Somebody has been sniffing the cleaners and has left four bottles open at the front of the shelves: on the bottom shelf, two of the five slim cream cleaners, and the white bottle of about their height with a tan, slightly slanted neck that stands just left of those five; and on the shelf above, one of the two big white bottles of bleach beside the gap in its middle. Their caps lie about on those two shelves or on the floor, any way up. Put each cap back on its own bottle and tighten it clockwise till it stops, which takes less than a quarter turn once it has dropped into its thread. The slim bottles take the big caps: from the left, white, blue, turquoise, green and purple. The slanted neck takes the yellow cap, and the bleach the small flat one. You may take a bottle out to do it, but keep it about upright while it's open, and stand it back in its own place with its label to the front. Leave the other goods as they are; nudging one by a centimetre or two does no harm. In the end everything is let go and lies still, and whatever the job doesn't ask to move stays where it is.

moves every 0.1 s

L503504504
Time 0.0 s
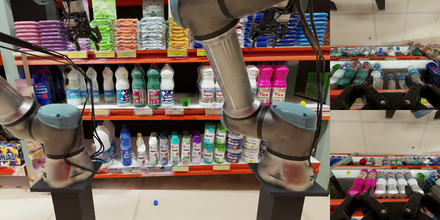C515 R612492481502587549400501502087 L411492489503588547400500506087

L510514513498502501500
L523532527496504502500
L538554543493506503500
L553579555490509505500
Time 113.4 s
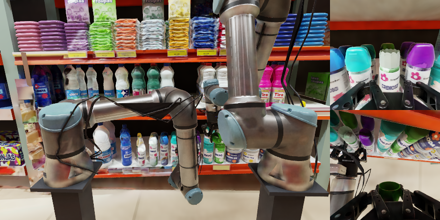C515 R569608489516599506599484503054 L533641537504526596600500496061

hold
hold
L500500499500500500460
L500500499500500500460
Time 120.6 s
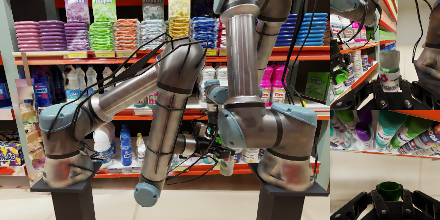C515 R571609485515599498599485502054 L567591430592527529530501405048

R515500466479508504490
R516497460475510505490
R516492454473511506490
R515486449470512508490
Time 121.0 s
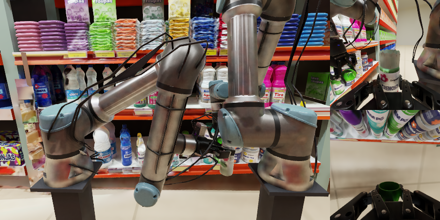C515 R574609476510597477599489497054 L567591430592527529530501405048

R513479445469513509490
R510471443467514510490
R507463441466515511490
R504455441466516511490
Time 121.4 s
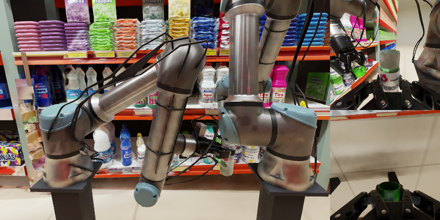C515 R577604462498587451599495488054 L567591430592527529530501405048

R501447442466516512490
R499441445467517512490
R497435449468517512490
R495432454469516512490
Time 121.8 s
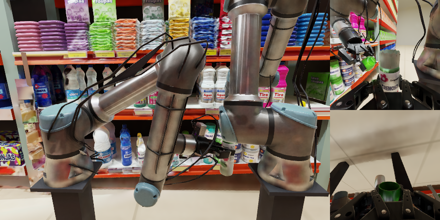C515 R577590449482569430597500475054 L567591430592526529530501405048

R494430460471516512490
R493430465473515512490
R493432471475514511490
R493437476478512510490
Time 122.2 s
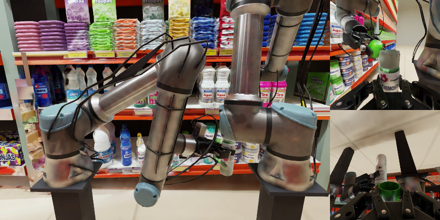C515 R575574439467549419593502463054 L567591430592527529530501405048

R494445482482510509490
R495455487486508507490
R496467491490506505490
R498478495494504503490
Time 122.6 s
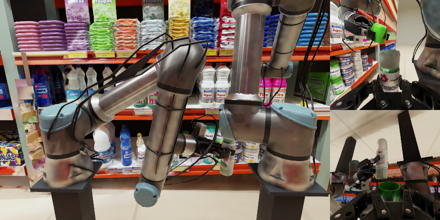C515 R574563436458536416590503456054 L567591430592527529530501405048

R499487497496503502490
R500493499
R500497500
hold
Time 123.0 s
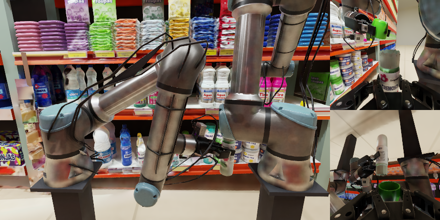C515 R574560435457533416589503455054 L567591430592527529530501405048

hold
R492502494494498503490
R475506479480495509490
R460507465466492514490
R457506461462491514490
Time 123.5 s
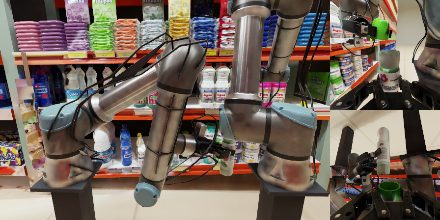C515 R569561431457519412590502457054 L567591430592527529530501405048

R466504468469493511490
R478502478479495507490
R488501487488497504490
R494500493494498502490
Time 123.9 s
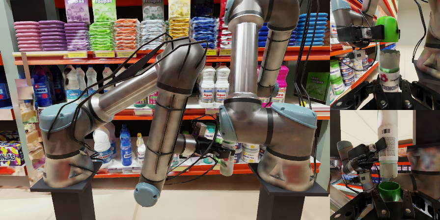C515 R563562425461497408592500461054 L567591430592527529530501405048

R497500496497499501490
R498500497
R499500498
hold
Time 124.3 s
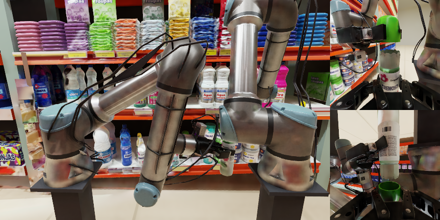C515 R562562425462495408592500462054 L567591430592527529530501405048

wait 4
R500502499502500500490
R500503496
R500507496
R500510497
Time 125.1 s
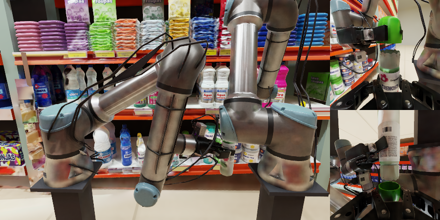C515 R562563424462496408592501462054 L567591430592527529530501405048

R500512498
R500514499
R500512499
R501511500
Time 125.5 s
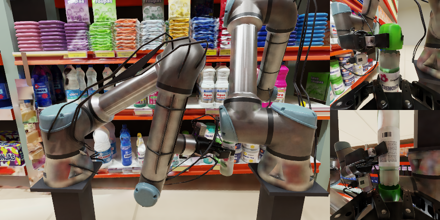C515 R562566423462496408592501462054 L567592430592527529530501405048

R500511500
R500508500
R500509500
R500508500
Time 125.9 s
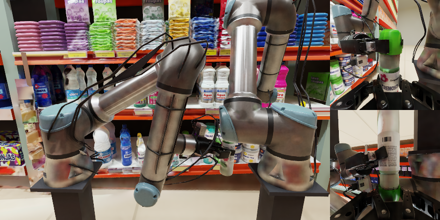C515 R562568423462496408592501462054 L567592430592527529530501405048

R500508500
R500508500
R500508500
R500508500
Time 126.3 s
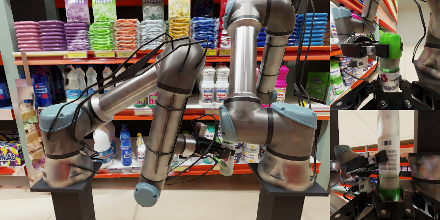C515 R562570423462496408592501462054 L567592430592527529530501405048

R500507500
R500506500
R500505500
R500505500
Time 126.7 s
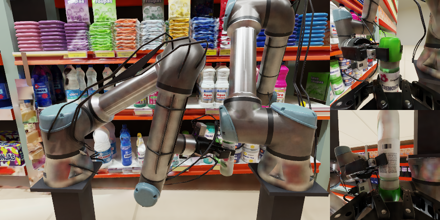C515 R562571423462496408592501462054 L567592430592527529530501405048

R500505500
R500505500
R500505500
R500504500
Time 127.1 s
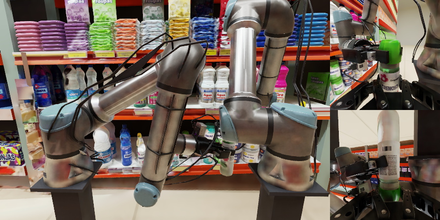C515 R562572423462496408592501462054 L567591430592527529530501404048

R500504500
R500503500
R500504500
R500504500
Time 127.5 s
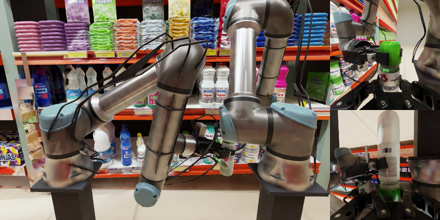C515 R562573423462496408592501462054 L567591430592527529530501405048

R500504500
R500503500
R500502500
hold
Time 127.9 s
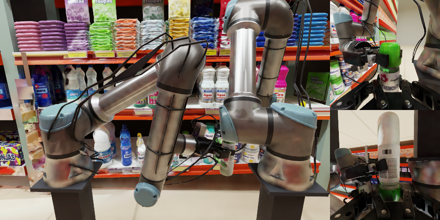C515 R562574423462496408592501462054 L567591430592527529530501404048

hold
hold
R500501500500500500515
R500501500500500500515
R500501500500500500515
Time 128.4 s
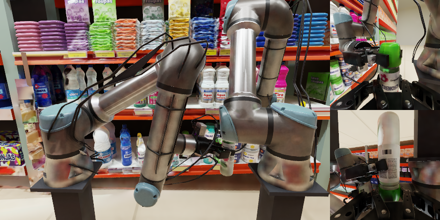C515 R562574423462496408592501462055 L567592430592527529530501405048

R500500500500500500515
R500501501507500498514
R501502501514500495500
R501503502521500492500
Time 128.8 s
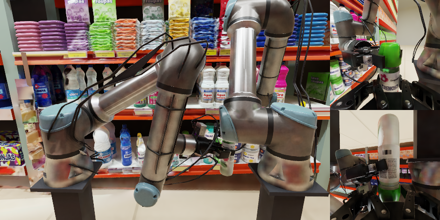C515 R562574423462501408592501462069 L567592430592527529530501405048

R501503502526500490500
R501503502528501488500
R501503502529501488500
R501503503529501488500
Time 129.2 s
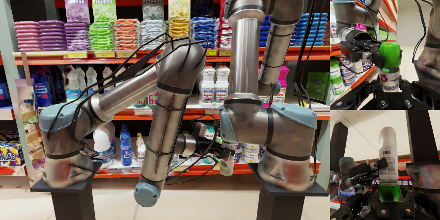C515 R562575424463525411592501462069 L567591430592527529530501405048

R501503503529501488500
R502503503529500488500
R502503503529500488500
R502503503530500488500
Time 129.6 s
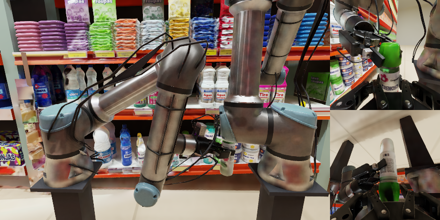C515 R563576424466549420592501462069 L567591430592527529530501405048

R502503504530500488500
R501503504530500488500
R501503504529500488500
R501503504529500488500
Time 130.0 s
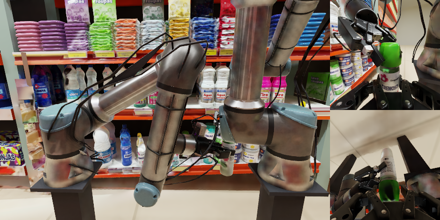C515 R563577425472571435592502462069 L567591430592527529530501405048

R502502504529501488500
R502502504530501488500
R502502504530501487500
R502502504530500487500
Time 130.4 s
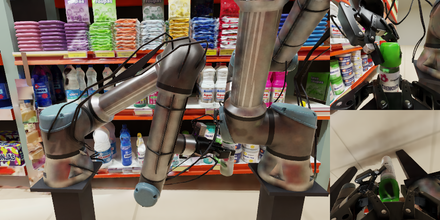C515 R563577426480587455592501462069 L567591430592527529530501405048

R502502504529500487500
R502502504529500488500
R502501504529500488500
R502501504530500488500
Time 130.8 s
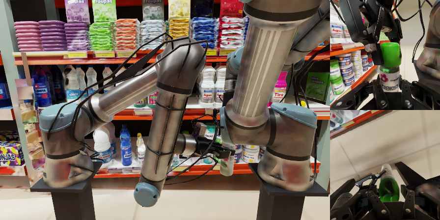C515 R564578427490597477593501462069 L567591430592527529530501405048

R502501505530501488500
R501501504523501491500
R501500503515500494500
R501500502509500497500
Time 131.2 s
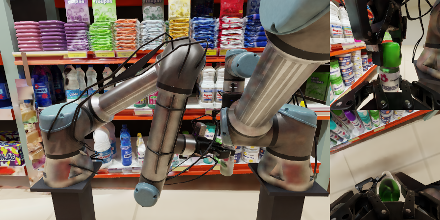C515 R564578428498600497592501462069 L567591430592527529530501405048

R500500501504500498500
hold
hold
hold
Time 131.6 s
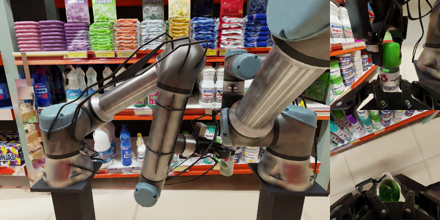C515 R564578428499600500592501462069 L567591430592527529530501405048

hold
R500500499500500500460
R500500499500500501460
R500500499500500501460
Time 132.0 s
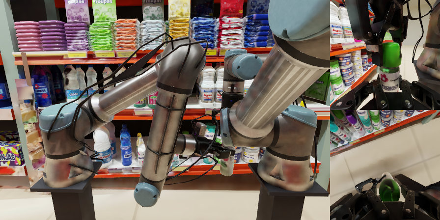C515 R564578428499600500592501462062 L567591430592527529530501405048

R500499499
R500499500500500500460
R500500500500500500460
R500500500500500500460
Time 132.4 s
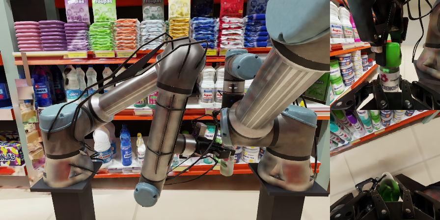C515 R564578428499600500592501462054 L567591430592527529530501404048

R500500500500500500460
R500500500500508500490
R500500500500516500490
R500500501499524500490
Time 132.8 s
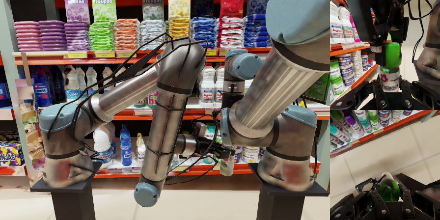C515 R564578428499600500590501457054 L567591430592527529530501404048

R500501501499529500490
R500501501499532500490
R500501501500533500490
R500500501500534500490
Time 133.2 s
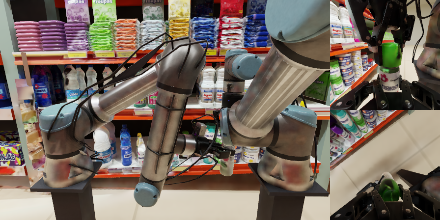C515 R564578428499600500576501435054 L567592430592527529530501405048

R500500501500534500490
R500501501500534500490
R499501501500534500490
R499501501500534500490
